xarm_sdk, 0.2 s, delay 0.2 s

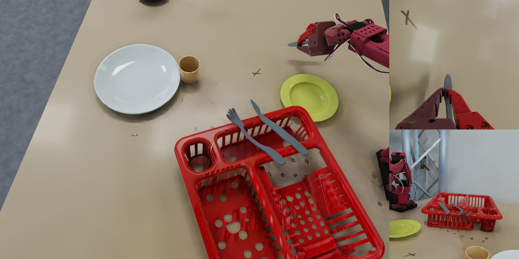R 176 -295 62, 32 -55 -77, 17 -76 62, 3. Camera 380 212 568, 3 -45 -89, -100 -7 0
arm.set_servo_cartesian([176.0, -294.6, 61.6, 141.1, -8.7, 19.9])
arm.set_gripper_position(21)

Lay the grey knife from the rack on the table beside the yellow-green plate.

arm.set_servo_cartesian([163.7, -331.5, 47.5, 140.7, -7.9, 17.0])
arm.set_gripper_position(0)
